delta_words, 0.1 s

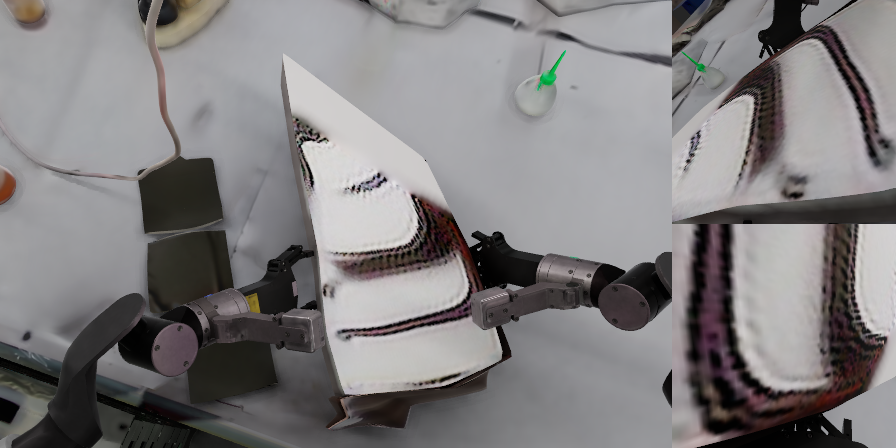R 256 790 274, -58 70 41, -18 -61 77, 0. L 17 786 230, 69 56 46, 16 50 -85, 71. Camera 875, 7 92 38, 100 -7 0

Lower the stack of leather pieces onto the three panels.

R left 58 up 14 near 5 tipaway 1 ccw 2 tipleft 3 L left 17 up 17 near 6 tipaway 1 cw 2 tipright 3 close 1
